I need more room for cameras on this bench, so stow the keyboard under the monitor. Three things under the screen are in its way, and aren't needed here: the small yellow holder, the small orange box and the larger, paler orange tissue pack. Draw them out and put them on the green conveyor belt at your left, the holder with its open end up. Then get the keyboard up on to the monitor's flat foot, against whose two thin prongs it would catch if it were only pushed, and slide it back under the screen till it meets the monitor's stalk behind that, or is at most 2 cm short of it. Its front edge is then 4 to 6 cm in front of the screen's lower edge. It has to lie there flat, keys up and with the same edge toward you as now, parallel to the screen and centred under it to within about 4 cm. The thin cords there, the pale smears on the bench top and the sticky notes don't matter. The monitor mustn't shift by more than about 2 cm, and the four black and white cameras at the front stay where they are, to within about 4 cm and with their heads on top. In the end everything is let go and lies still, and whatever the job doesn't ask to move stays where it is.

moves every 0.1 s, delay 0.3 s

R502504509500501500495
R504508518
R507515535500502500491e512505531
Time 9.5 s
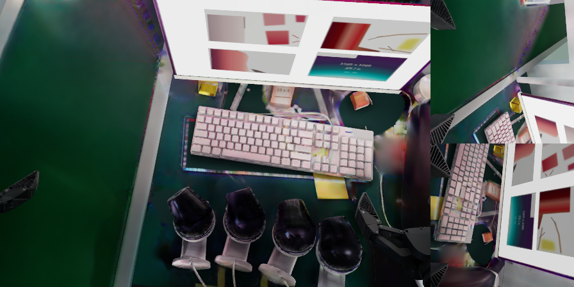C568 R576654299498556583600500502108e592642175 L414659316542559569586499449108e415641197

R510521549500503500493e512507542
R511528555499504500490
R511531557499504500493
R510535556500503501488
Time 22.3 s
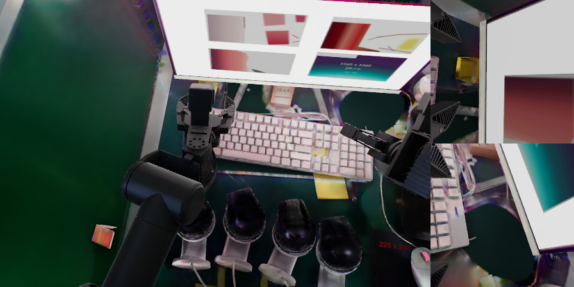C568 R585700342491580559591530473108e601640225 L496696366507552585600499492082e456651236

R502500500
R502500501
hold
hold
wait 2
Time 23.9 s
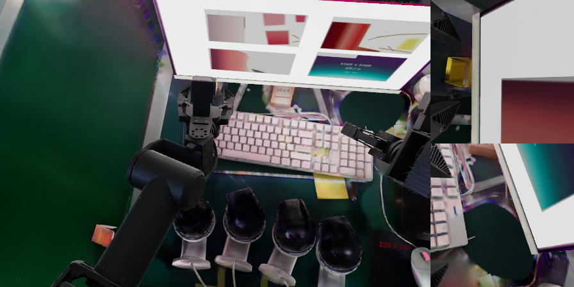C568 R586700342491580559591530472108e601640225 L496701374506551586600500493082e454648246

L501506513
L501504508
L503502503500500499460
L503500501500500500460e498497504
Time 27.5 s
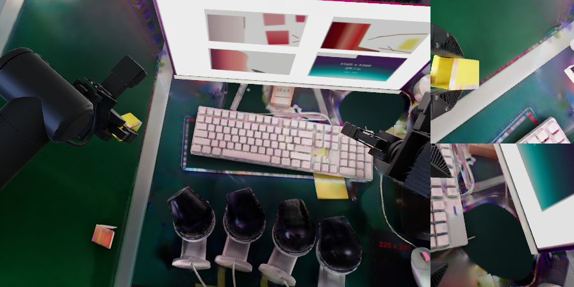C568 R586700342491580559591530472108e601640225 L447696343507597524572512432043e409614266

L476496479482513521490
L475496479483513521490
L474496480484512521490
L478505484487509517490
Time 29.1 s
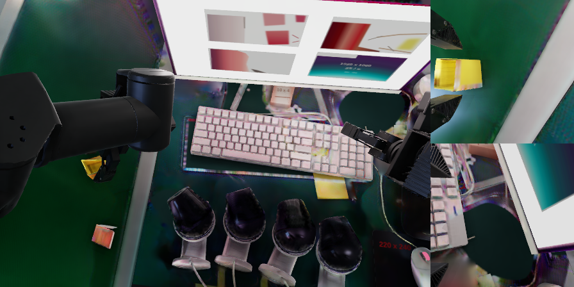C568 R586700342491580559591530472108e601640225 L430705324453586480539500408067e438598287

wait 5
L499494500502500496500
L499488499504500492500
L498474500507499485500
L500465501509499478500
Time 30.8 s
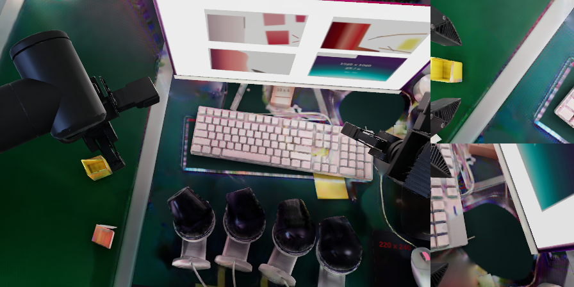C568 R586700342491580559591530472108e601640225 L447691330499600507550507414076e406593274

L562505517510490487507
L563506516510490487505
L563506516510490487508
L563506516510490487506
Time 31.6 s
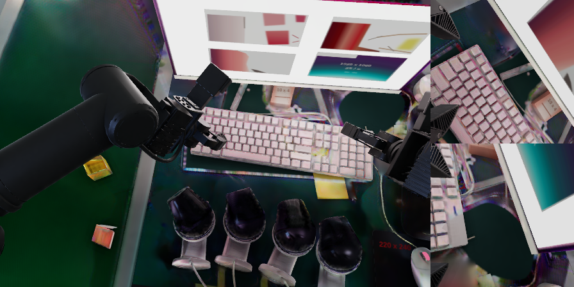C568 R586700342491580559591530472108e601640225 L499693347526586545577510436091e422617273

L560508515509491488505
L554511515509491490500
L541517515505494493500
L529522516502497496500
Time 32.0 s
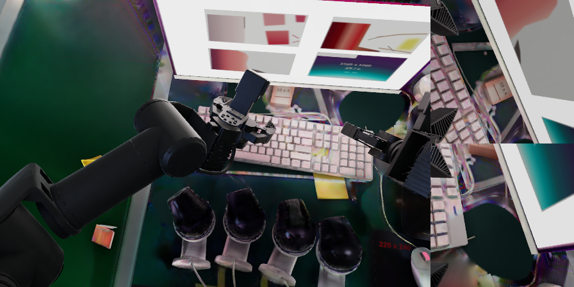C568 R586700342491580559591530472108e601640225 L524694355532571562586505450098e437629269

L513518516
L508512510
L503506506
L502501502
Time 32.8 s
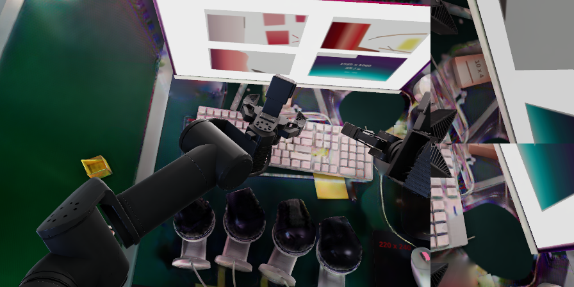C568 R586700342491580559591530472108e601640225 L540703364533563570590500457100e457633268

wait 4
L501501502
L501503505
L502505509500500500492
L503507513500500500492
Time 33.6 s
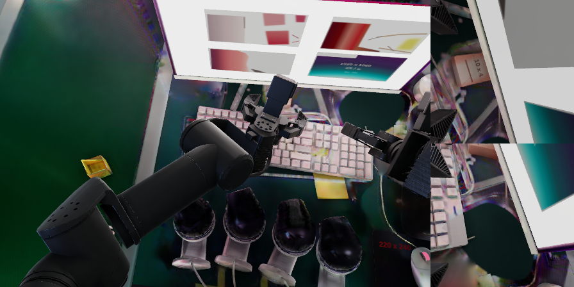C568 R586700342491580559591530472108e601640225 L541703364533563570590500457100e458632268

L503507514500500500492
L502507515500499500495
L501506512
L501504508
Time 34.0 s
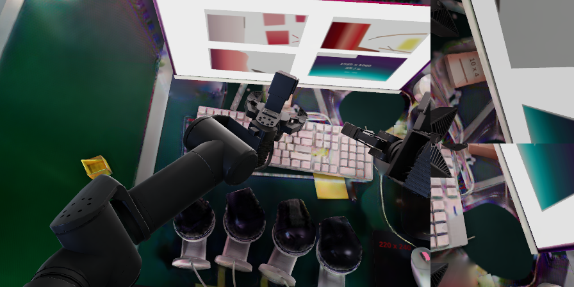C568 R586700342491580559591530472108e601640225 L542705367534563570590499456094e463630270

L497500507502501503460
L496500505502501503460
L499500502501500501460
L499501501500500501468
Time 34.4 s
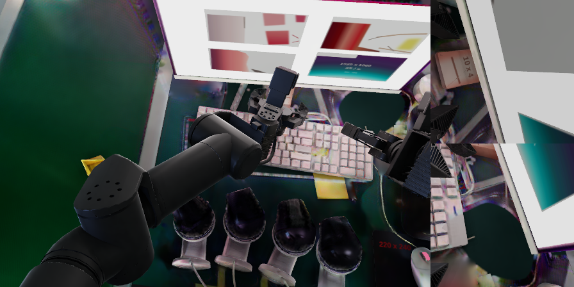C568 R586700342491580559591530472108e601640225 L544707371534563569590498458088e468625274

L499500501500500501482
L499501501500500500485
L499501500500500500486
L499501500500500500486
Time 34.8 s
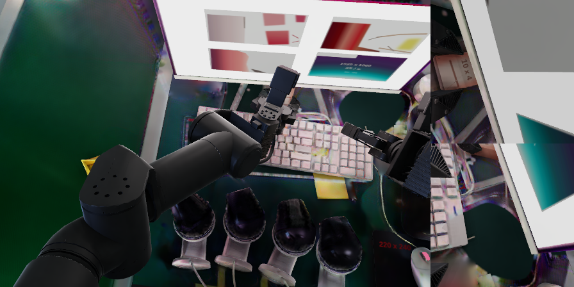C568 R586700342491580559591530472108e601640225 L543707371534563570590500457050e469623275

hold
hold
hold
hold
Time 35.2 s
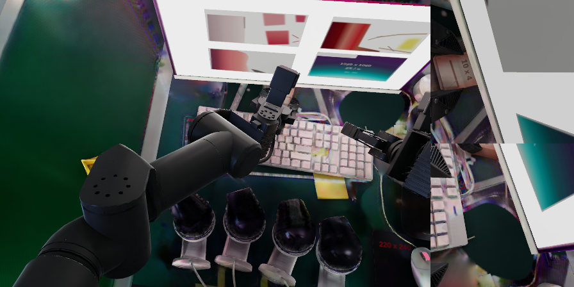C568 R586700342491580559591530472108e601640225 L543707372534563570590500457049e469623275

L500498498498500501490
L499495495496500502490
L499488490493500503490
L499482487490500504490
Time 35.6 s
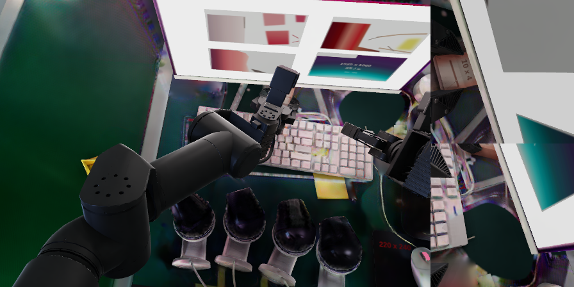C568 R586700342491580559591530472108e601640225 L543707371534563570590500457049e468622275

L501478485487500506490
L501478483484500507490
L502477479485500506490
L501475476487500506490
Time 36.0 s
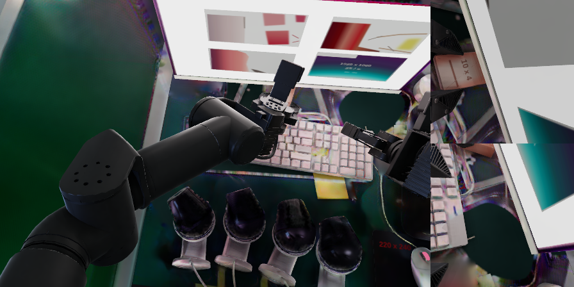C568 R586700342491580559591530472108e601640225 L541704365528575560590500457049e465618279

L491476477493500503490
L483475482
L461485488502499498490
L449492493504499497490
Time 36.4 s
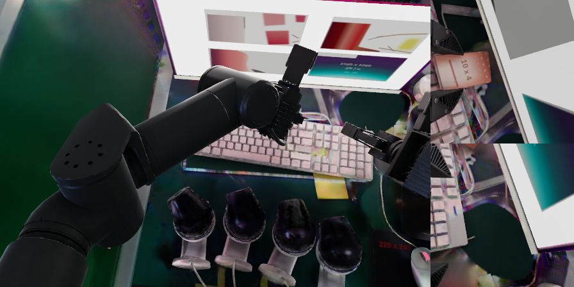C568 R586700342491580559591530472108e601640225 L540696355520588543591501458049e464611283

L440495497505498498490
L438496498506498498490
L439496499506498497490
L438496498505498497490e446504471
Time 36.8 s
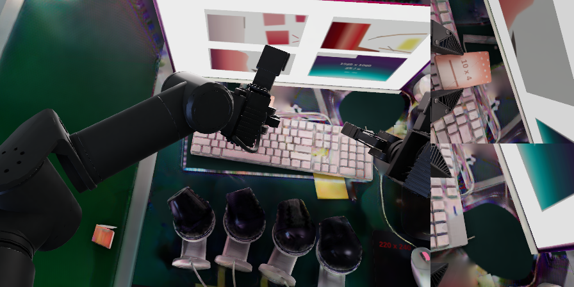C568 R586700342491580559591530472108e601640225 L523690351521586546591500459049e442614281

L438495499505498498490e450502468
L437496498505497498490
L437499498506497498490
L437501499506498498490
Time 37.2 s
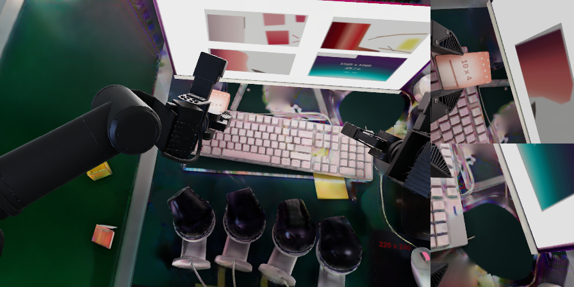C568 R586700342491580559591530472108e601640225 L497689351522581554592501461049e418615271

L437505498505498498490
L436507499505497498490
L436509498505497499490e474491466
L436510497505498499490e479491468
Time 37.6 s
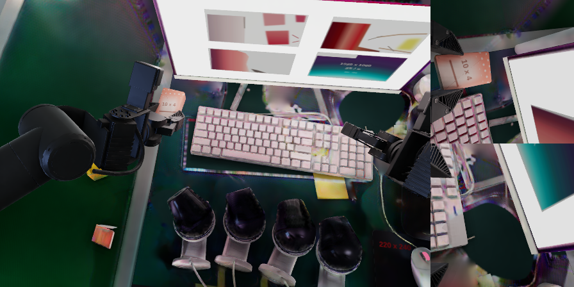C568 R586699342491580559591530472108e601640225 L471688351523576561593500464049e400611258

L435510497505497498490
L433511498505497499490
L436511498505497499490
L437512498505497499490
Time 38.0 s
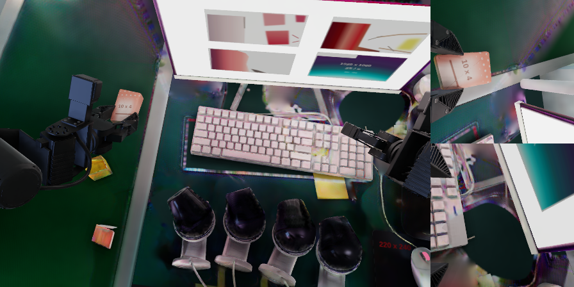C568 R586699342491580559591530472108e601640225 L446691352524570567594500467049e390607246

L451519499503498500490
L465525500502499500490
L486526502
L495528502
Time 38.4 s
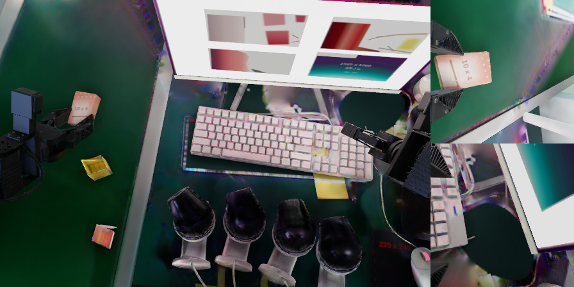C568 R586699342491580559591530472108e601640225 L421695352523564573595500470049e386604240

L502518502
L502510501e505512498
L501503501500500500527e503507497
L501501500500499499527
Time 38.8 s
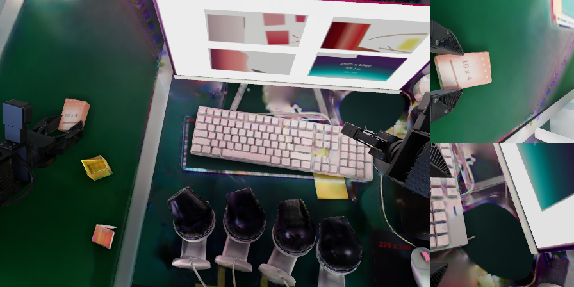C568 R586699342491580559591530472108e601640225 L414706353523563574596500471049e388609241

L501499501501500500522
L501499501501500500509
hold
hold
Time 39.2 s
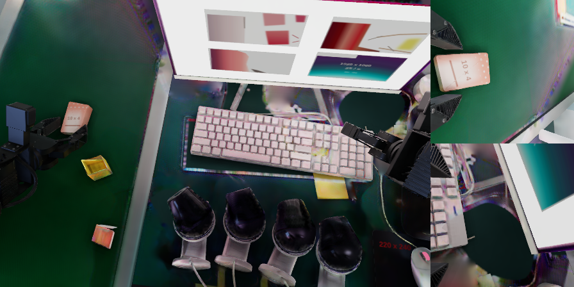C568 R586699342491580559591530472108e601640225 L414708353523563574596500471069e390612240

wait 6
L500493498
L499485497
L497472494
L498462492
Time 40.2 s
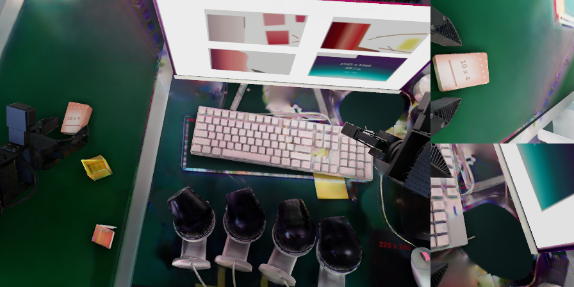C568 R586699342491580559591530472108e601640225 L415707353523563575596500471074e389611240

L513467494498499499507
L528477497496498498507
L548490502495498495510
L556497508494497495507
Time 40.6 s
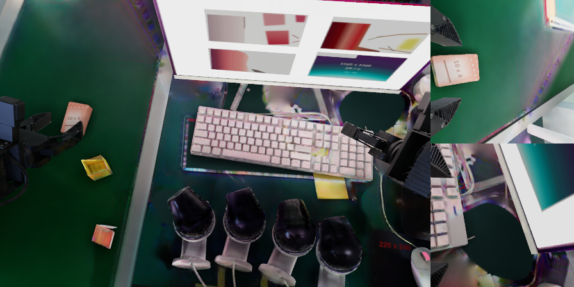C568 R586699342491580559591530472108e601640225 L415696350522563574596500472075e385604238

L565502509494497494509
L566500510494497494507e522534517
L564502509494496494510e527536518
L564502509494496493507
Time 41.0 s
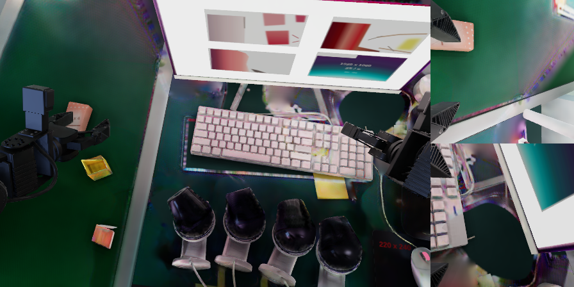C568 R586699342491580559591530472108e601640225 L433694350521569570597493477085e387606241

L563505507493496494509
L562502510494496495507
L564503508494496494509
L563504508493496494507e547526520
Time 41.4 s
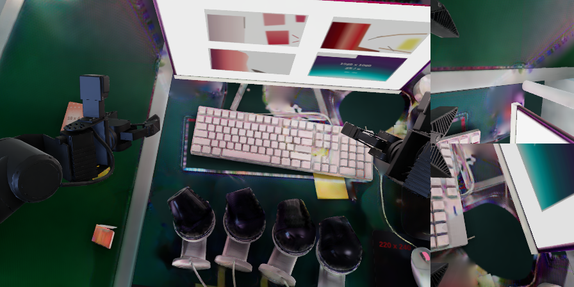C568 R586699342491580559591530472108e601640225 L459696353523573564597483485095e399619248

L560505507493497495507e548523518
L557503508494496495505
L541502507496497496500
L529501505497498497500
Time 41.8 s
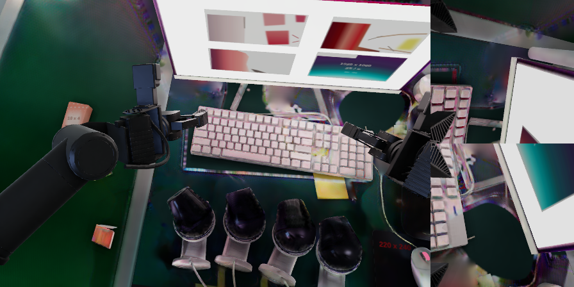C568 R586699342491580559591530472108e601640225 L485698356525578558597475493104e415629257

L511501502
L505499500
hold
hold
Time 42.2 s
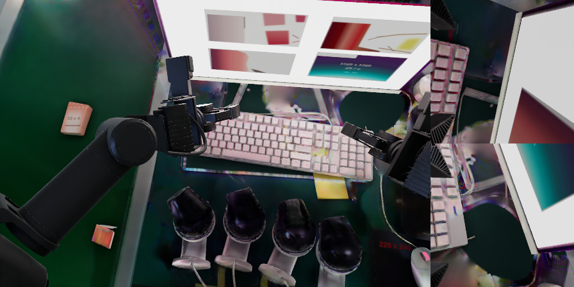C568 R586699342491580559591530472108e601639225 L500699358526580554595470498108e428633262

R499506502 L499506503
R498513504 L498512505
R494520504 L500518504
R491524505 L504521504
R486517504 L510516500
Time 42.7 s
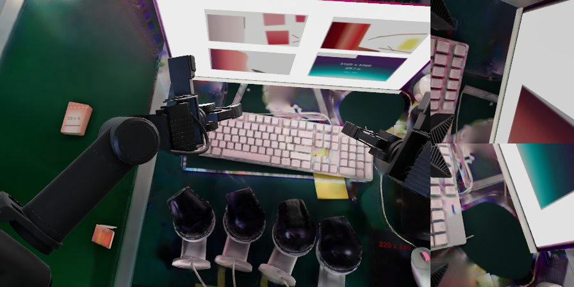C568 R586701343492580560591530472108e600640225 L500700359526580554595470499108e430633263

R482509503 L515508497
R484503503 L516502497
R488501501 L513501498
R490497500 L511497497
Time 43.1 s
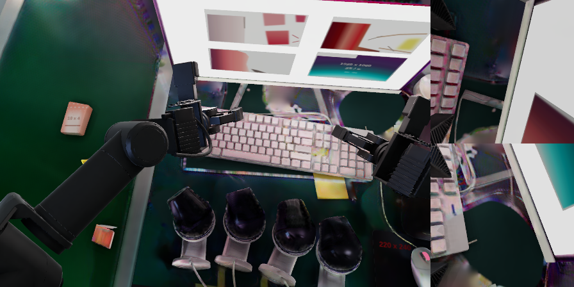C568 R583708345492580559591530472108e598640227 L503707359526580554595470499108e433634263

R491495500 L510494497
R490491503 L510490499
R490487506 L509486502501502498500
R489487518503497502500 L508487510502502498500
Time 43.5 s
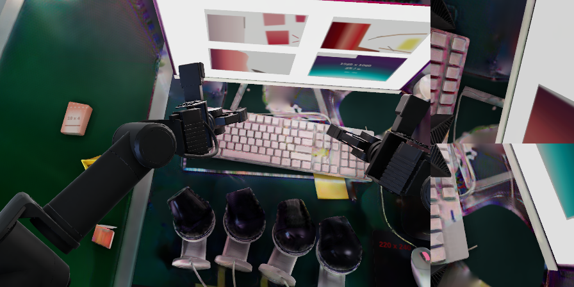C568 R582708345494581559591528471109e596641228 L504708360523580555596472500109e435634264

R488491526504496501500 L507491517503502498500
R487495530504495501500 L507494521504502498500
R488496531504495501500 L507496520504503499500
R489498527503496501500 L508499517503503499500
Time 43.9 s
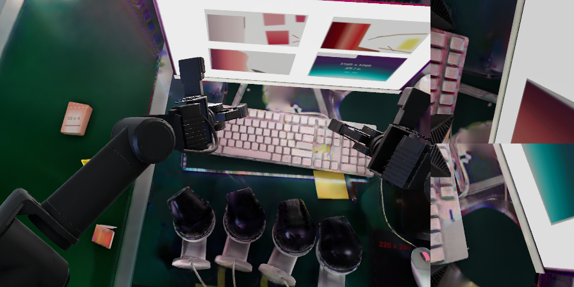C568 R582706349494580560592528473109e596640231 L504705362524580555596472499109e436633265

R489501522503497501500 L508501514502502498500
R489503512502498501500 L508502507
R489504504 L508503502
R493502501 L505501500
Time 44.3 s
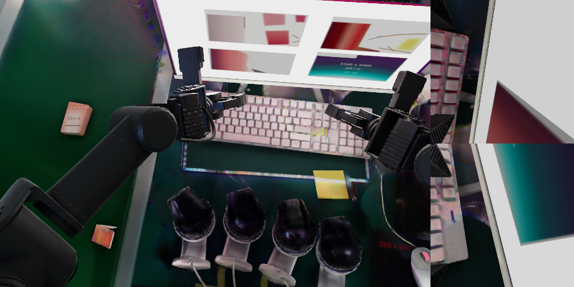C568 R581706360492577563593528478109e594636239 L504705370526577559596472496109e439631269

R497499501 L502499499
R503498498 L495499498
R510499495 L489499497
R509501485498501501500 L487501487498499500500
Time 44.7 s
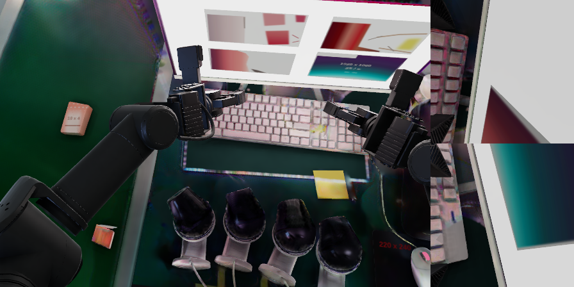C568 R581707361491577564593528479109e594635241 L503706372526576559596471495109e440630269

R505503476496502501500 L489503478497498500500
R499503471497502501500 L494504472496498500500
R499504469497502501500 L494504469496498500500
R498505473497501501500 L496503476497499500500e491511482
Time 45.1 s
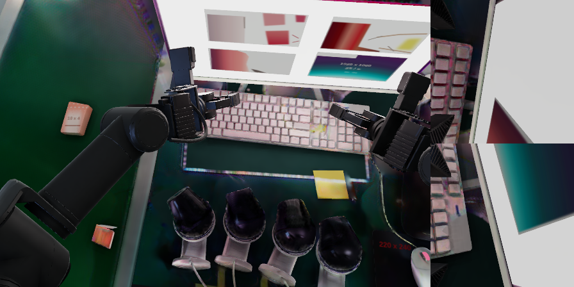C568 R583707358490577563593530478108e596636238 L500705369527577558595470496109e435631267

R499503481497501501500 L496503482498499500500e495510485
R500501491 L499501491
R501501497 L501501496
hold
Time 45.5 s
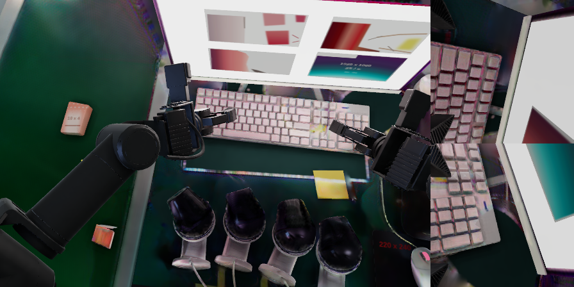C568 R582708347490580560592530475108e598639230 L498707359525580555596471499109e430635261

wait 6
R499500499 L501500499
R498501498 L502501499
R496503497 L506503498
R494503497 L510503496
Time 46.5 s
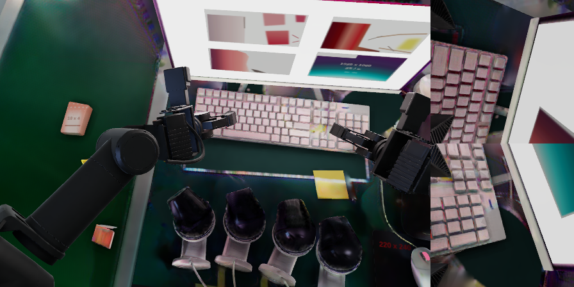C568 R582708346490580559592530474108e598640229 L498707357525580555595470500109e430636259

R489502499 L515503495
R486501500 L516502496
R486501500 L513501498
R490501500 L511500498
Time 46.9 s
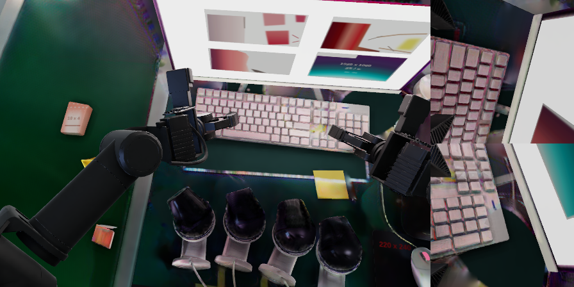C568 R581708345490580559592530474108e597640228 L500707356525580555595470500109e431636259

R491498501 L511497498
R491495501 L511494498
R491492505 L511490502
R491489509502499501500 L511487506501502498500
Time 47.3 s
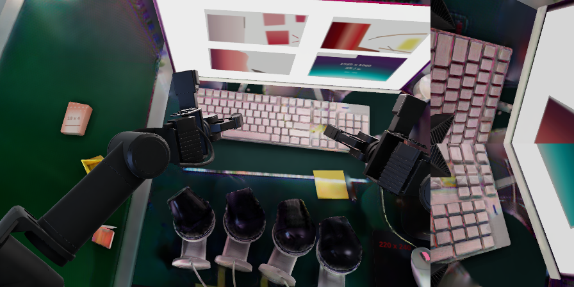C568 R580709345492580559592529473109e596641228 L501708356523580555596471502109e433637259

R491490518504498501500 L512488515503503498500
R491493524504496501500 L512492521504504498500
R491495528504496501500 L512494523504504498500
R491495529504496500500 L511494523504504499500
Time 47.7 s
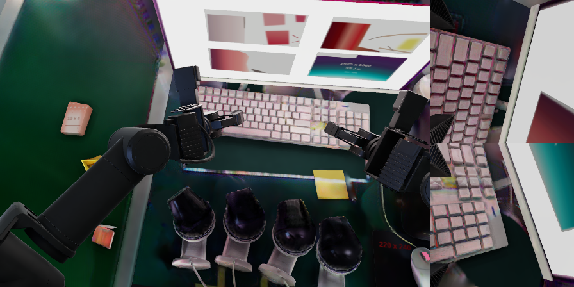C568 R580707347493580560592528473109e596640230 L502706358523580556596472501109e434636261

R490496528505496500500 L511494524504504499500
R491495528506496500500 L512495524505504499500
R491498522506495500500 L512496519506504499500
R491499517506495499500 L512498513506505499500
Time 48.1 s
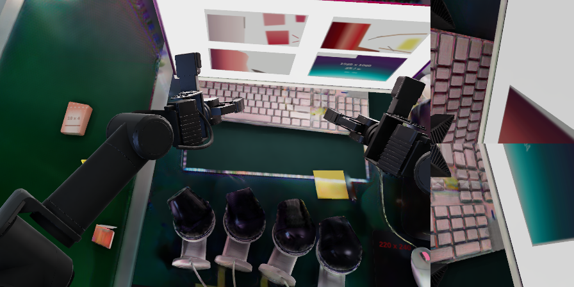C568 R580706357491577563593528479109e595637237 L502705368526577559596471495109e437633266

R490502509504496500500 L511501506504504499500
R490503504502497501500 L510502502502502499500
R495502502 L506500500
R499500501 L502499499
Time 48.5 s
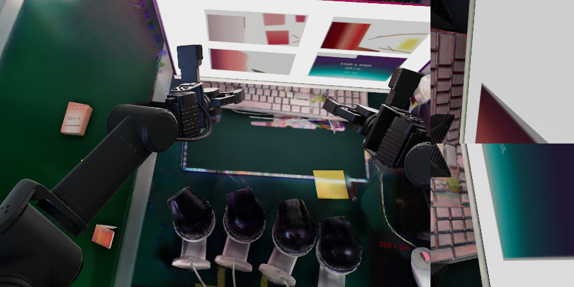C568 R580706365490572569595528485109e594635241 L503705375528572563595472489109e440631269

R505497497499500501500 L495496498499501499500
R512495494497501501500 L488494497498500499500
R512484488494504501500 L486484490494497500500
R509475482492506502500 L488476483491494500500
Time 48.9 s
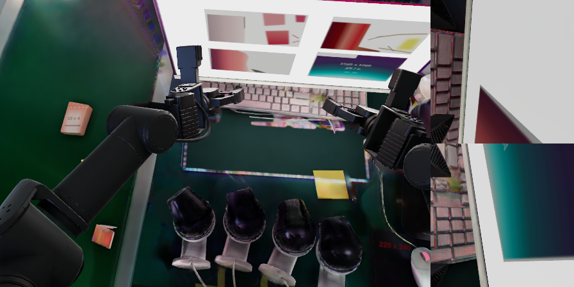C568 R580706365488571569595529487109e594635241 L503705376530571564595472488109e440631269

R501462477494504503500 L496463477493496499500
R501459470495504502500 L495460470494497499500
R500467475497503501500 L497467474497498499500e487508485
R499476482 L499475481499499499500e493508487
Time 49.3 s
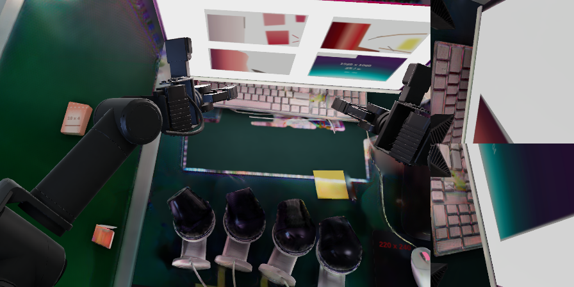C568 R583699359489577563593530479108e597634239 L498698370526577558596471496109e434630267

R499489490 L501488489
R499497497 L501496497
hold
hold
